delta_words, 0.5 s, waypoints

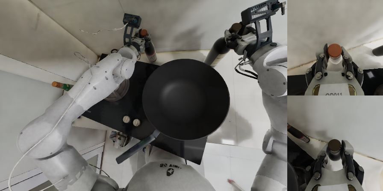R 229 439 310, -25 39 89, 96 1 26, 33. L -105 488 394, 35 42 84, 92 0 -38, 38. Camera 733, -23 96 18, 97 23 0

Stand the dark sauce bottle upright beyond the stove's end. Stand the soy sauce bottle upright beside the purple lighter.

R right 90 up 3 near 8 tipaway 1 close 33 L left 22 up 125 near 14 ccw 1 close 38
